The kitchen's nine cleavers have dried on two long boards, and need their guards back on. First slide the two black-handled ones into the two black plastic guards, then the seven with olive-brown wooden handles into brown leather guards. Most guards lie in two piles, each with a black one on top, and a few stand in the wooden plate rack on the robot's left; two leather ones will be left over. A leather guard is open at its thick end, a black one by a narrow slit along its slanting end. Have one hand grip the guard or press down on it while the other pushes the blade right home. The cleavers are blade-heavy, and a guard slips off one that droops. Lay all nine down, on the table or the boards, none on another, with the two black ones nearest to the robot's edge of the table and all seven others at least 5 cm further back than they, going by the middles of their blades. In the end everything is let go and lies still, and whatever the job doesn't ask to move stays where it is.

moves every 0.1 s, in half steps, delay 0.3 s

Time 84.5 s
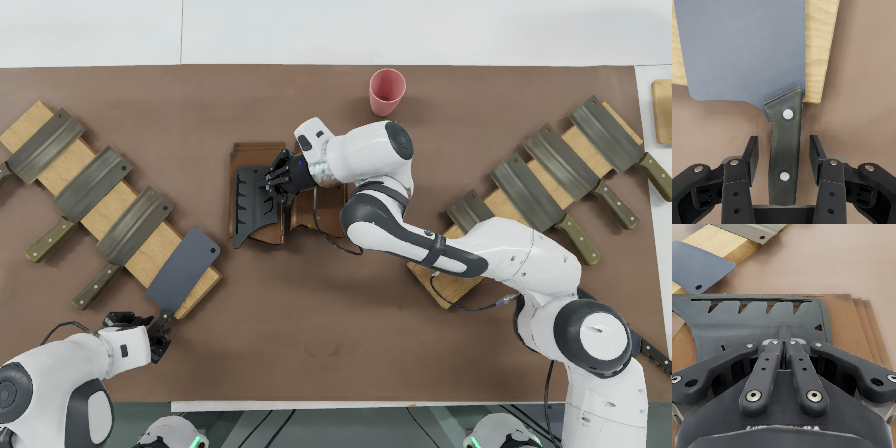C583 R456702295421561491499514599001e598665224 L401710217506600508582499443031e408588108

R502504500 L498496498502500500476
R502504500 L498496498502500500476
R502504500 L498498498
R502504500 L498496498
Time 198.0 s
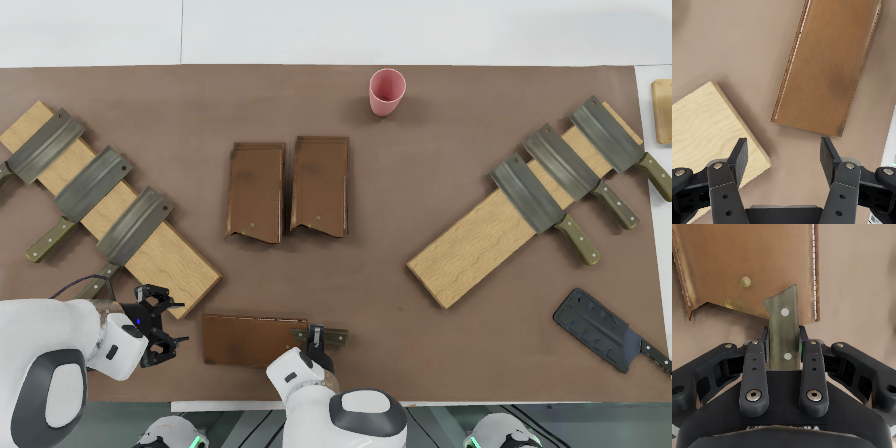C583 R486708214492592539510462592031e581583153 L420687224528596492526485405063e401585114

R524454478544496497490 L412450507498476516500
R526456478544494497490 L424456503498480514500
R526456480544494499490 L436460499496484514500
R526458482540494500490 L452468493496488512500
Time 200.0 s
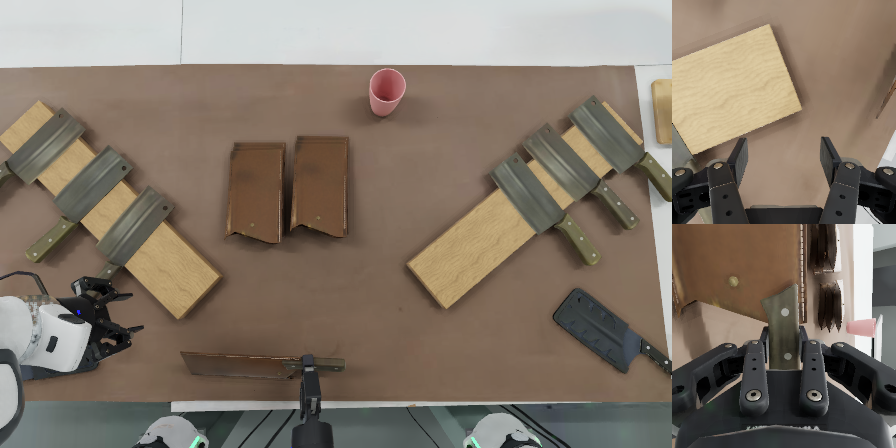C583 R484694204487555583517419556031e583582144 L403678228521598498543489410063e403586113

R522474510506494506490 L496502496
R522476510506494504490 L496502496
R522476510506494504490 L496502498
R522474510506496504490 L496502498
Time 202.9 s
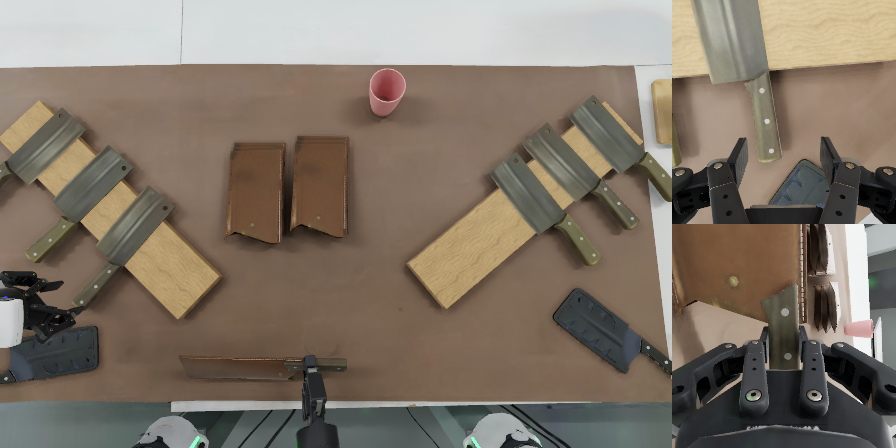C583 R485692205484554583519419556031e586581143 L369684236509599508570500428063e365592113

R514478506504498504490 L496518526504494498500e456520517
R514478506504498504490 L502502520506496498500e472514506
R514478506504498504490 L504490518506498498500
R512480504 L504486516506500498500
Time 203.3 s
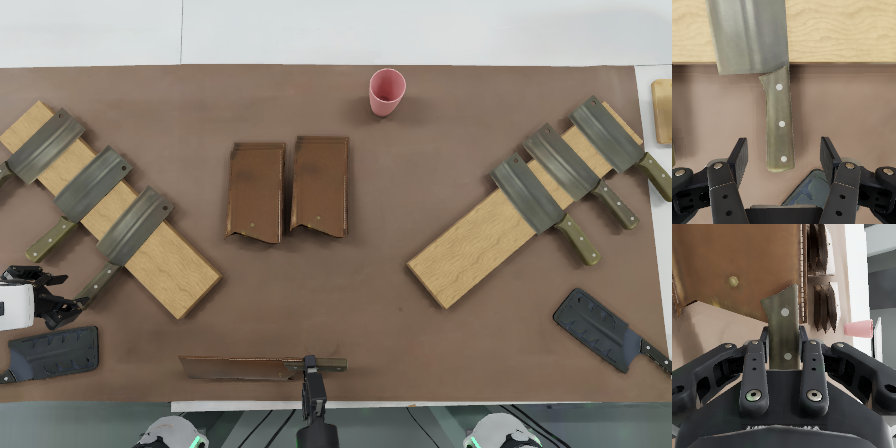C583 R485692205484553583519419556031e587581142 L366693239509599507574498433063e356594117

R510486504 L504486516506500498500
R506492502 L504486516506500498500
L504486516506500498500
L504486516506500498500
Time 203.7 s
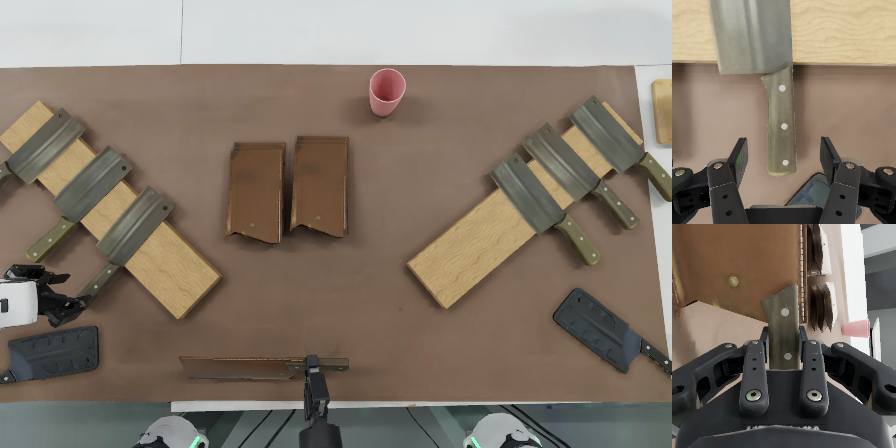C583 R487689205483552584520419555031e589581142 L366693239509599507574498433063e355595118

L506486516506500498500
L506488512
L504492508
L502496506
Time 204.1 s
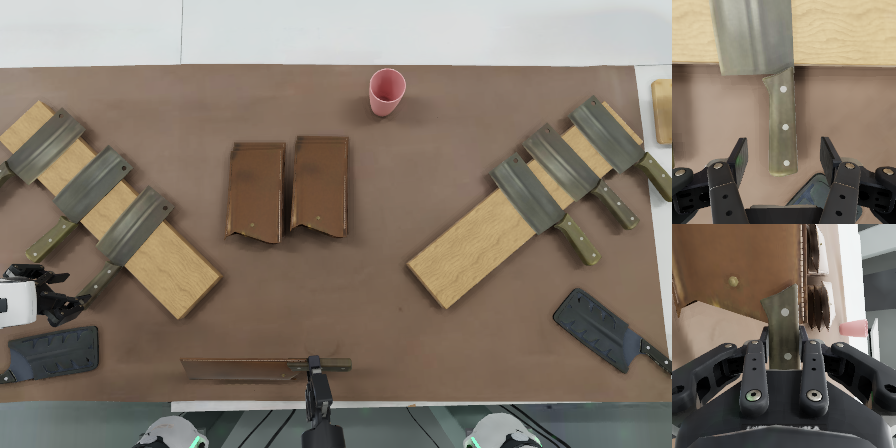C583 R487689205483552584520419554031e590581141 L366692240509599508575499433063e355595118

L502498504
L502498504
L502498504
L502498504
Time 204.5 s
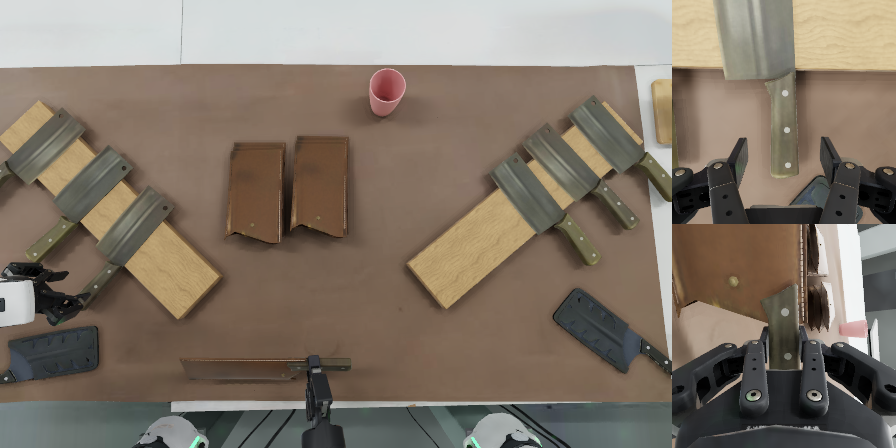C583 R487689206483552584520419554031e590581141 L366692240509599509574499433063e354596117

L502498504
L502498504
L502498504
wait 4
R516500504500504498490 L500512502
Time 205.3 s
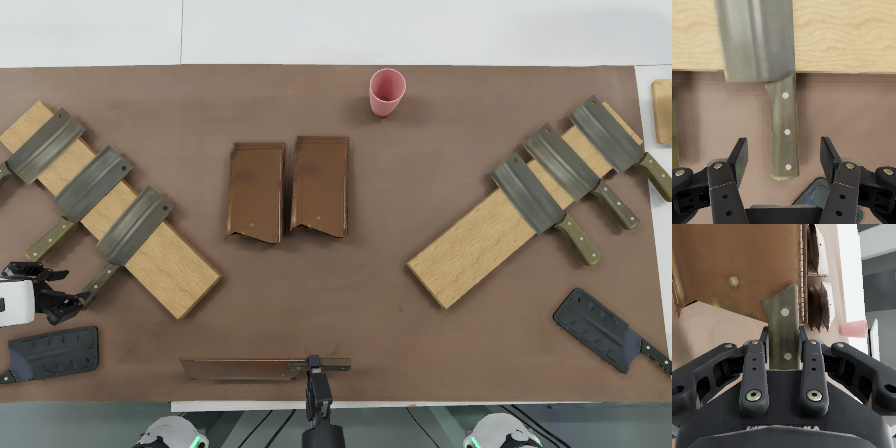C583 R487689206483552584520419554031e590581141 L366692241510599510574499433063e353596118

R536498508500508498490 L502526504
R564494515500514498490 L504538504
R590486519500520498490 L506548502
R596478517500522498490 L504548498
R604470515502524498490 L502546498
R610468513502524498490 L498544498496500506500
R614468515502524496490 L496544500496500506500
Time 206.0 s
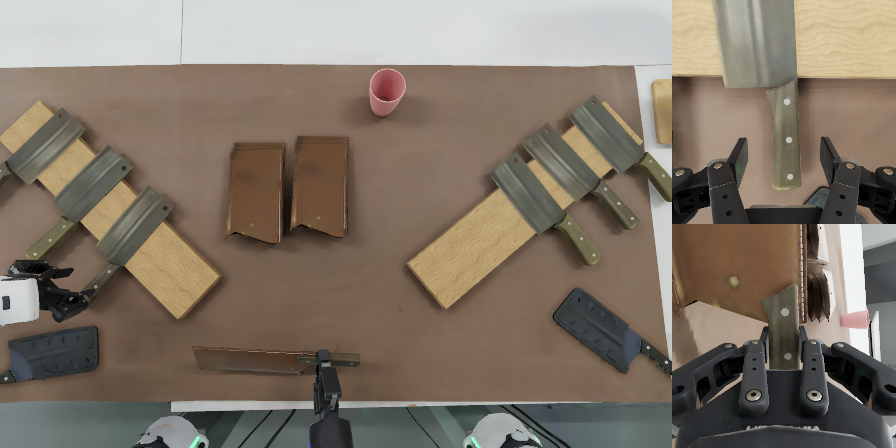C583 R496690209490552585524419553031e593580140 L367696242512599511574499433063e352597119

R594472511500518496490 L496538500496500506500
R596472511500518496490 L494534498496500506500
R600472513500520494490 L492532498496500508500
R610472515500522494490 L492532498496498508500
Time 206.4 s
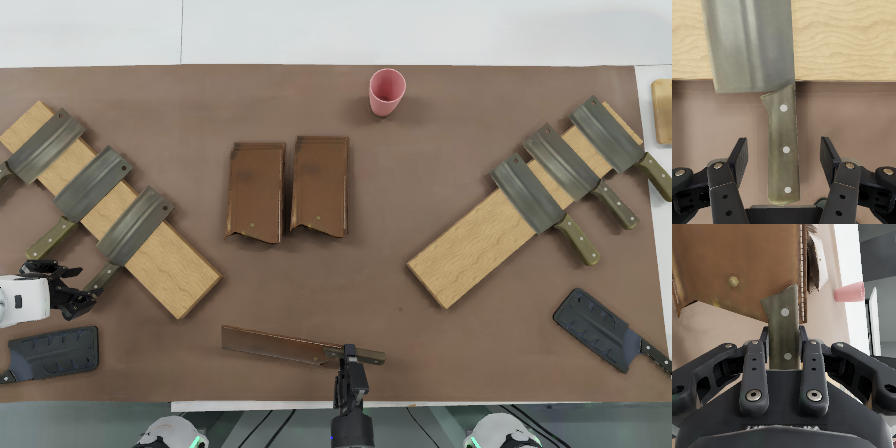C583 R509688212498552585530419550031e600580136 L368700242513599511574498433063e352596121

R592474509500518494490 L492530498496498506500
R594472509500518494490 L492530496496498506500
R600472509498520494490 L492530496496500506500
R610470513498522494490 L492532496498500506500
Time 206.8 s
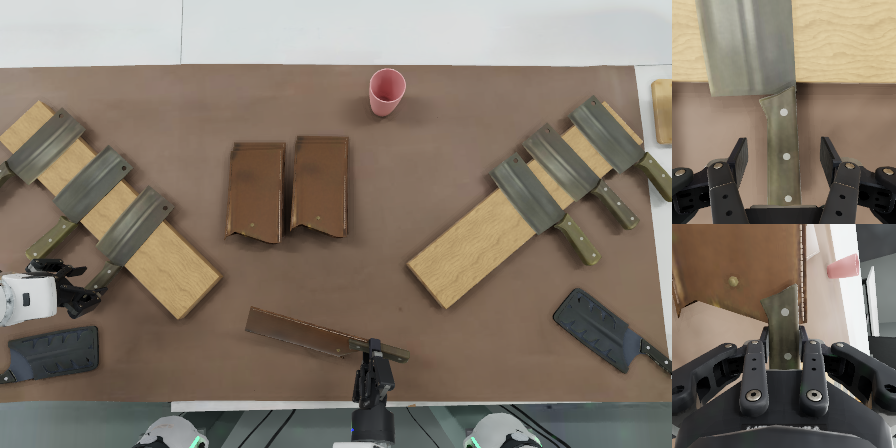C583 R519687215506552585534418547031e606581133 L369702243512599511574498433063e352595123

R592474509498516494490 L492528496498500506500
R594472509498516494490 L492528496496500506500
R598472509498518494490 L490528496496498506500
R608472511498522494490 L490530498496500506500
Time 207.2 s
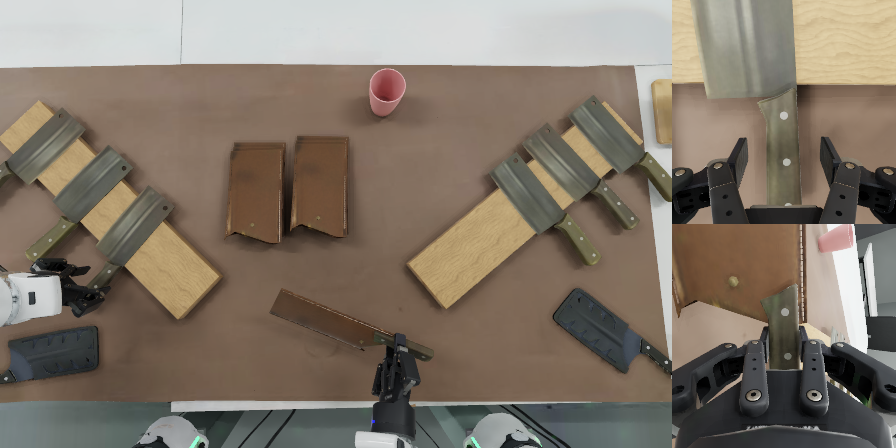C583 R531685218515552584538418543031e612582130 L369704243512599511574498433063e352595125

R590474507498518494490 L490528498496500506500
R592476505498518494490 L490526496496500506500
R596474507498518494490 L490524496498500506500
R606474509496520494490 L488524496498500506500
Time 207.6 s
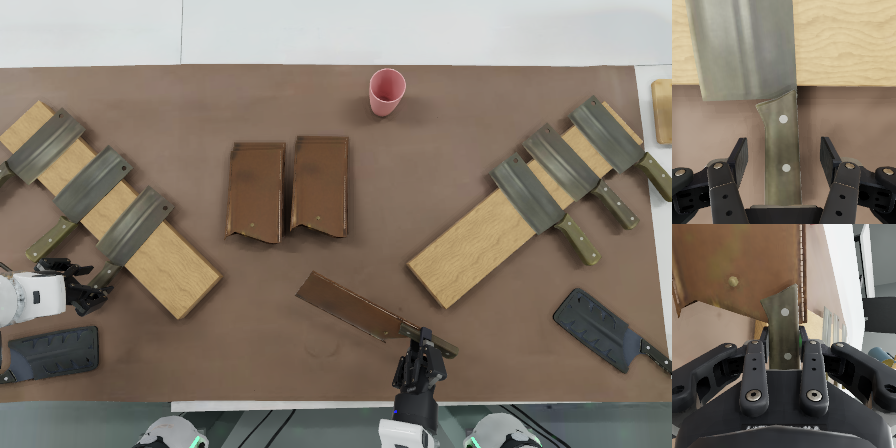C583 R544683221524551583541418540031e618583126 L369706243513599511574498433063e352595126

R588476505496516496490 L488522494498500506500
R590476505496516496490 L488520494496500508500
R594474503496518496490e566536461 L488518494496500508500
R606474507496520496490e566538459 L488516494496500508500
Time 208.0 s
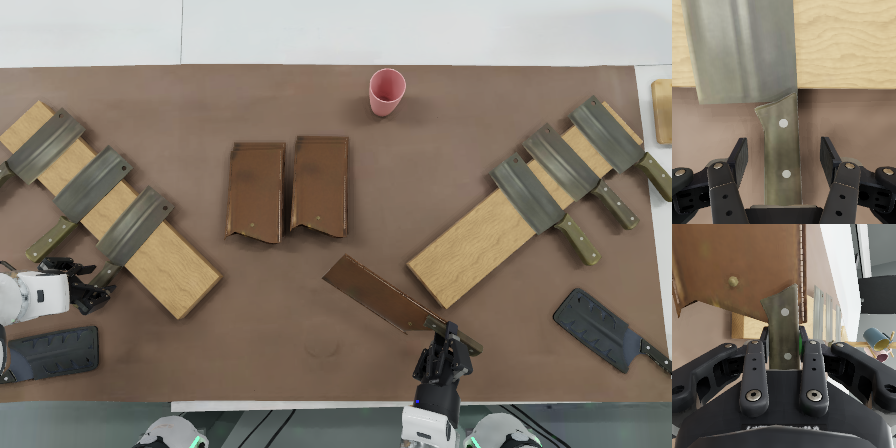C583 R557681224533551580544417535031e624586122 L370708243513599511574498433063e353594127

R580478501496516496490 L486514494498500506500
R580484503496516494490 L486514496498498506500
R584488507496518492490 L486514496498498506500
R570510507490522488490 L486514494496500506500
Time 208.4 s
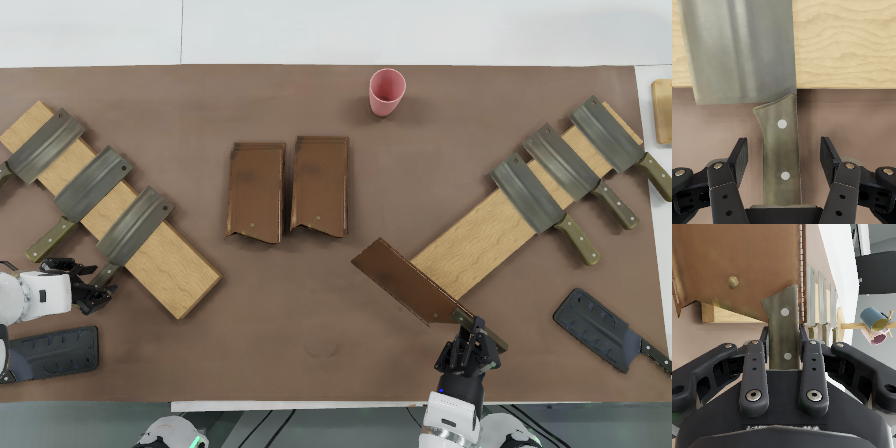C583 R569680226541552575547417531031e628588119 L370708243512599511574498433063e353594128

R552530507486524484490 L488514494496500506500
R532542510480520490490 L488514494496500506500
R516554512472518496490 L488514494496500506500
R510552522464514512490 L486514494496500506500
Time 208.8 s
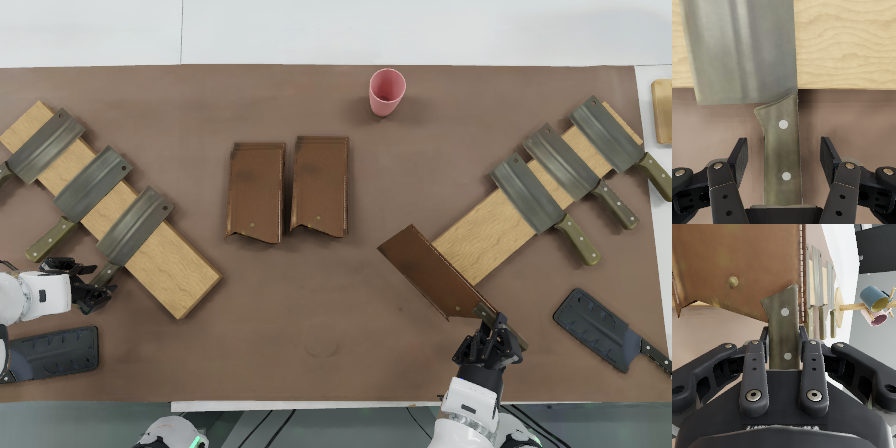C583 R577681228548552571548417528031e628588119 L370708243513599511574498433063e353594128

R508544528460510524490 L486514494496500506500
R510536530458506533490 L488512494498500506500
R512528528458504537490 L490510496
R512526524460502538490 L490508496
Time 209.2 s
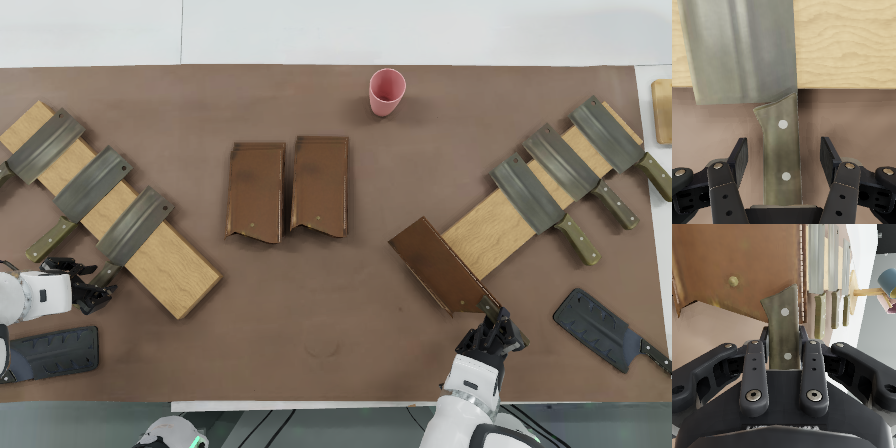C583 R580690230549563560554424536031e624586123 L369709243512599511574498433063e353594128

R512524520462502540490 L490508496
R512526516462500538490 L492508496
R510526512464500536490 L492508496
R506524512466500536490 L492508494
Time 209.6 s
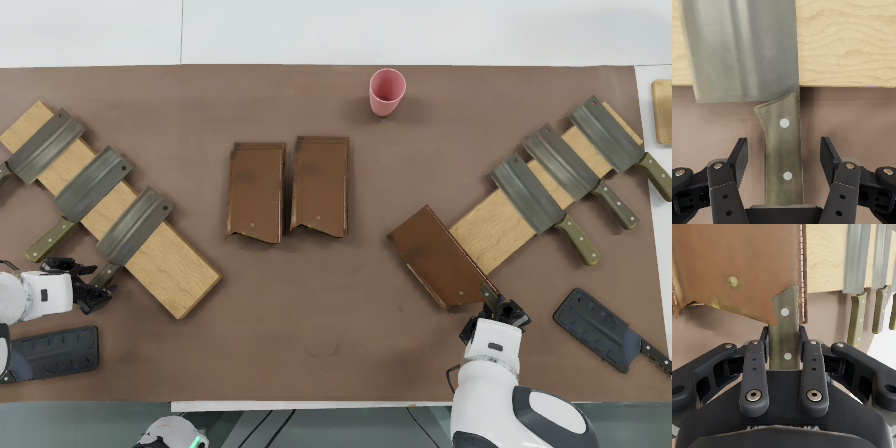C583 R582696235534584543570447548032e627586126 L369709243511599511574499433063e353593129

R500526512468498536490 L492508494
R494524512470498532490 L492508494
R490522514472496528490 L492508494
R486514512480496518490 L492508494
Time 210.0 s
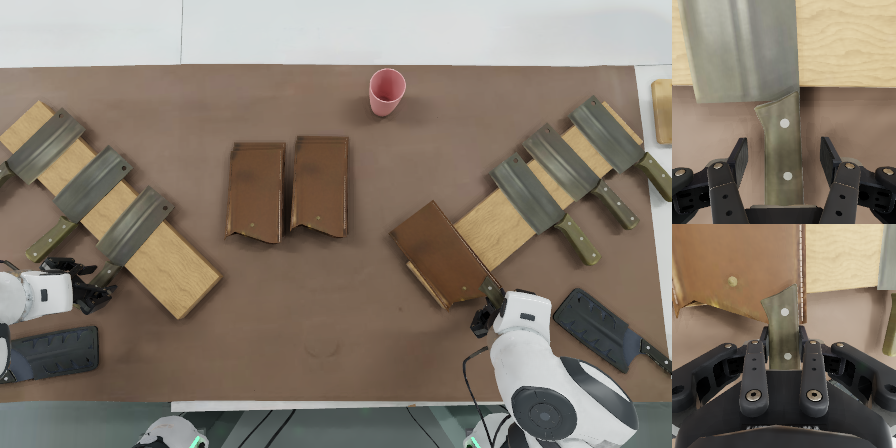C583 R585701236517594529579470553032e631587128 L369709243511599511574499433063e354593129

R484512514484496516490 L490506496
R484512514484496516490 L492504496
R484512514484496516490 L494502496
R488514514482496516490 L496500498
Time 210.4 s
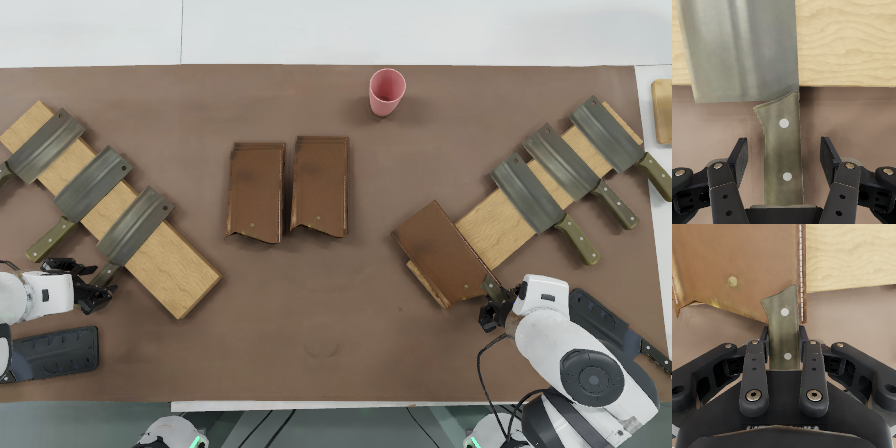C583 R585704236507598521582482555032e633587131 L369710243511599510574499433063e354593129

R488514516482496518490
R488512516484496516490e505498544
R490508516488496512490e502498536 L498498498500500500460
R490502512492496508490 L498498498500500500460
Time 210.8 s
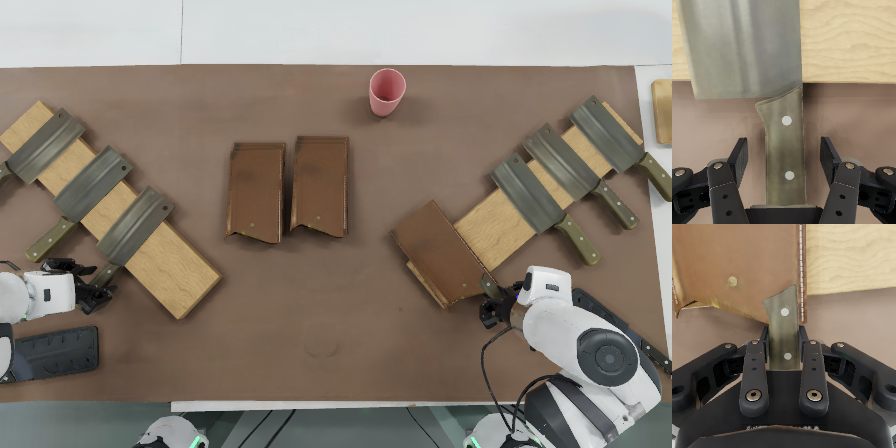C583 R584707236499599513583494555032e634587135 L368710243510599510574499433063e355592130

R490500510494496504490 L498498498500500500460
R490498508496496502490 L500498498500500500460
R490498508496496502490 L500498498500500500468
R490498508 L500498498500500500468
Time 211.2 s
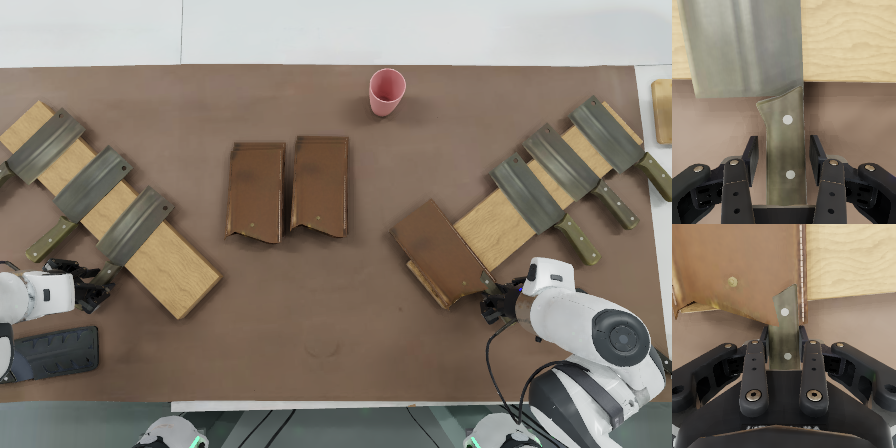C583 R584708237494599510583499555032e636588137 L368710243510599510575499433032e355592130

R490498508 L500498498500500500468
R490498508
R490498508
R492498506
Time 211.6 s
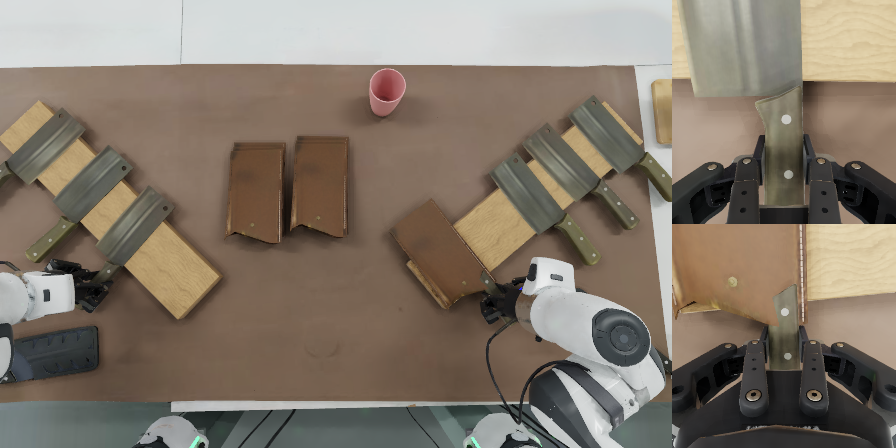C583 R584708237494599510583499555032e636588138 L368710243509599510575500433032e355592129

R496500506
R500500502498498498532
R502500500500498500532
R502500498500498500532
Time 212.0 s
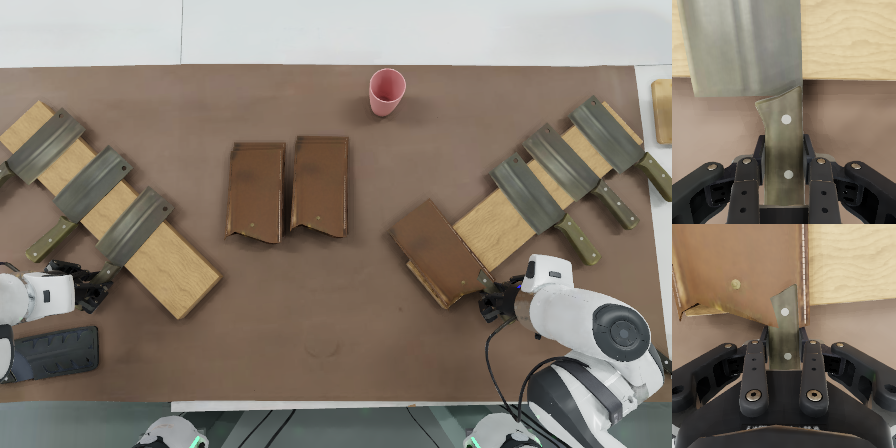C583 R583707238493599509582501557031e635587139 L368710242509599510575500433032e356592129

R502502496498498500524
R502504492498500500511
R502506490
R502508490
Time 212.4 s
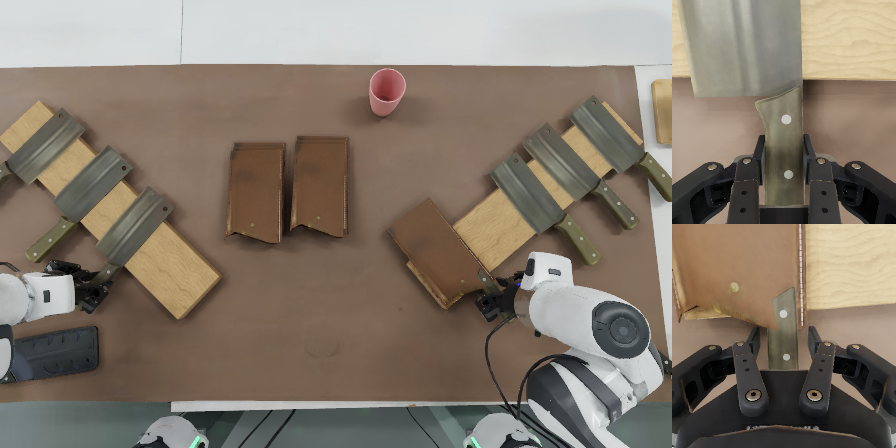C583 R583707239493599510582500557063e634587139 L368710242509599510575500433032e356592129

R502508490
R502508490
R502508490
R502508490
R502508490
R502508490
R502506490
R502504492
R502502496
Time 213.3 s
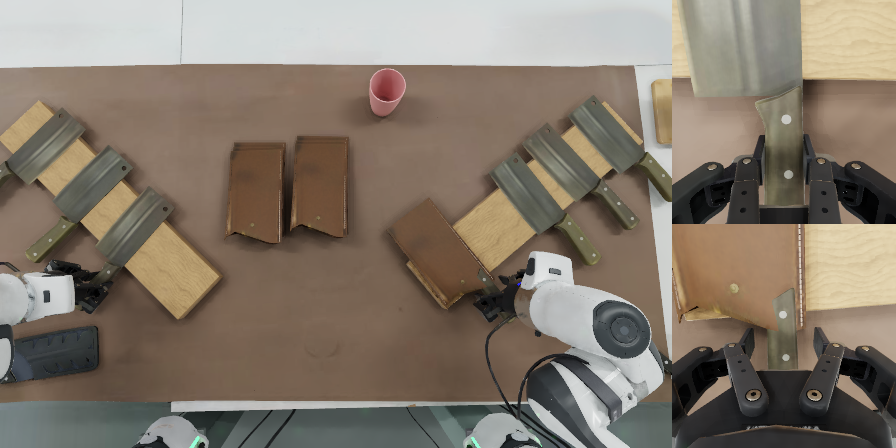C583 R583707239493599509582500557063e634587139 L368710242509599510574500433032e356592129

R502500496
hold
hold
hold
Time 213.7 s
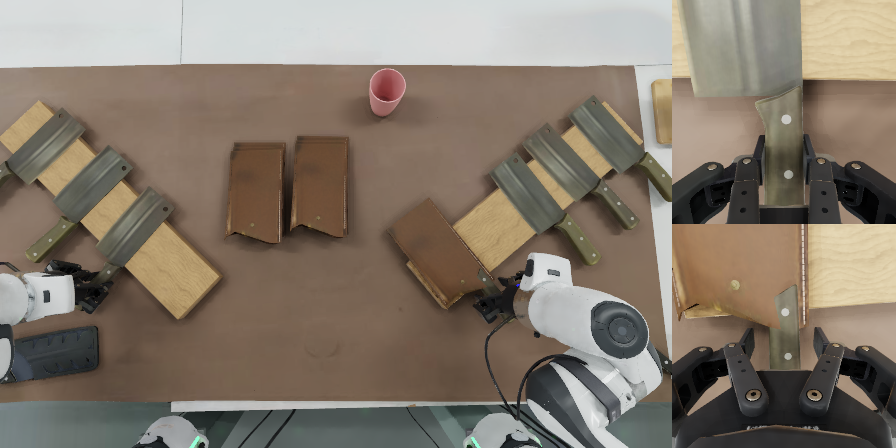C583 R583708238493599508582501557063e635587139 L368710243509599510575500433032e356592129

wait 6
R504472498 L500484502
R506444496 L502470502
R500414498 L502456502
R490392500 L502446500
R480394504504498504463 L504450498
R476410506504498506463 L506456496504500494490
R476430506502500504464 L508466496504500494490
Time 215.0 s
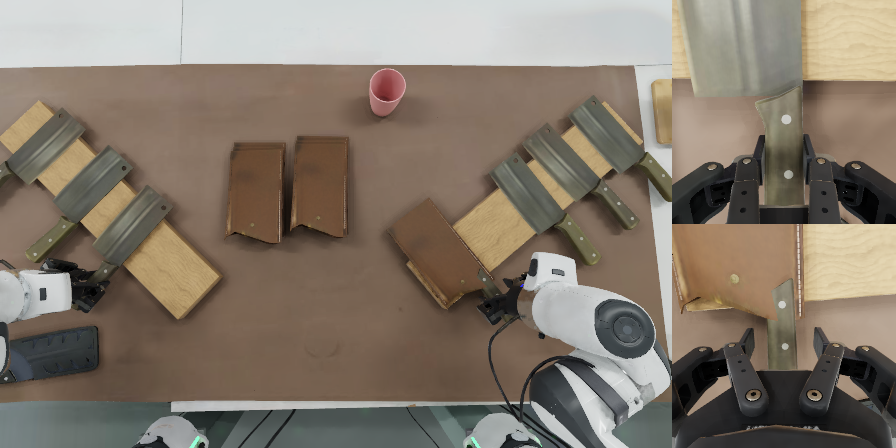C583 R584701238496600507582499557063e636588136 L367706243507599508574500433032e357592128

R476446506502500504481 L508476494504500492490
R478456506 L508484494504500492490
R478462506 L508490494504500494490
R478466504 L508492496504500494490
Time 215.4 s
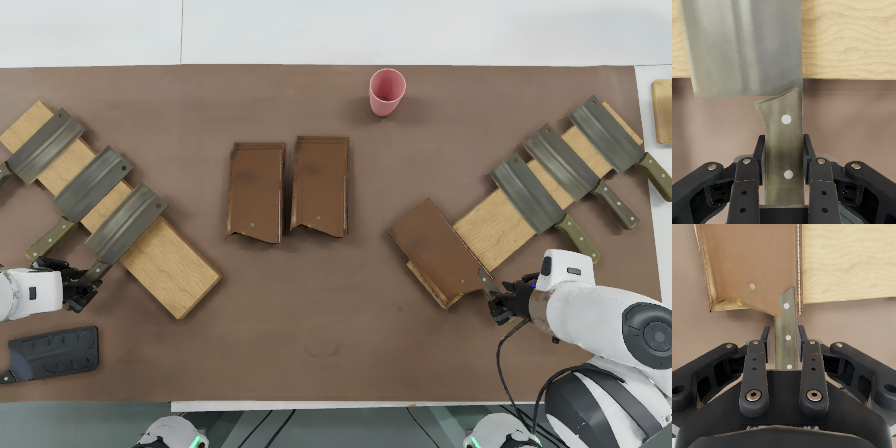C583 R582691239494600508582500557026e639590133 L367701243507599508574501433032e357592126

R480470504 L508492496502500494490
R482472502 L508492496502500494490
R482470504 L508492496502500494490
R482470504 L508492496504500494490
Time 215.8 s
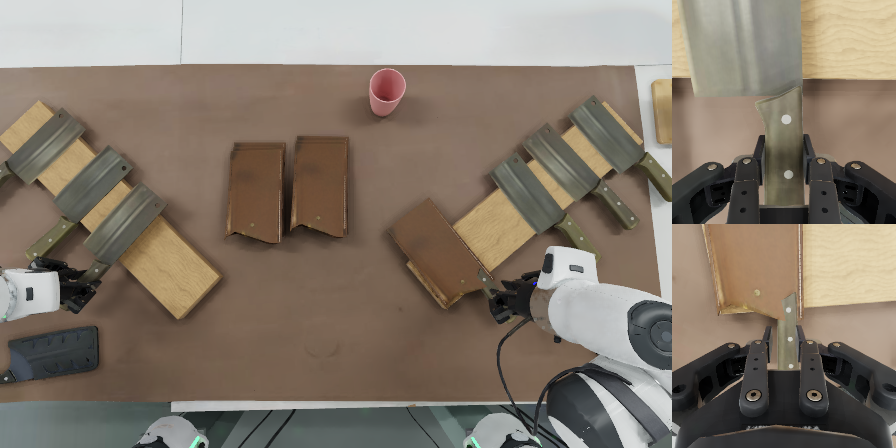C583 R580687240494599508582500557027e638589133 L367701243507599508574500433032e356592126

R482474502 L508492496504500494490
R486478500 L508492496
R488482500 L506494496
R488484500 L506496496
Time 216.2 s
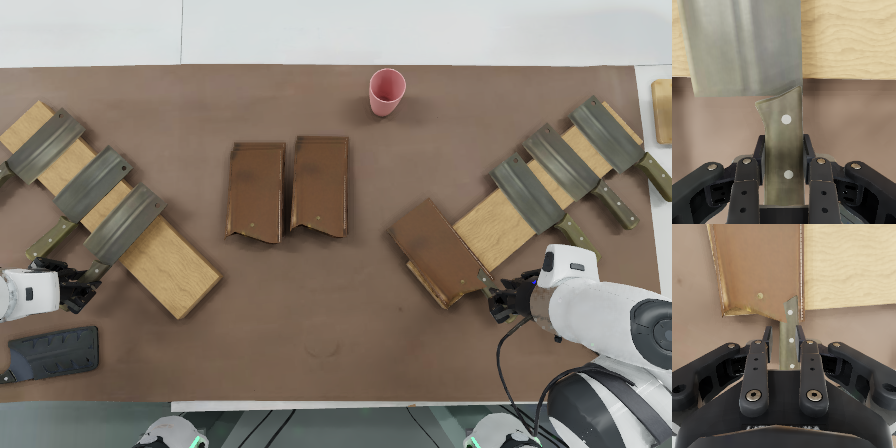C583 R579685241494599508582500557027e638589133 L367701243508599509574500433032e356592125

R488484500 L504496496
R488484500 L504498496
R488486500 L504500496
R488486500 L504500496
